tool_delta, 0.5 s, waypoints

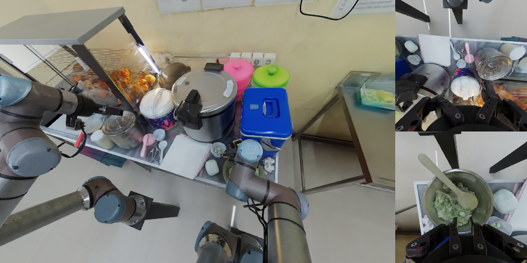R 135 722 224, 8 98 17, -95 2 32, 34. L -447 415 396, 13 87 48, -97 0 26, 88. Camera 847, -12 84 53, 99 14 0

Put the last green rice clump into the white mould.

R499499570500500500501
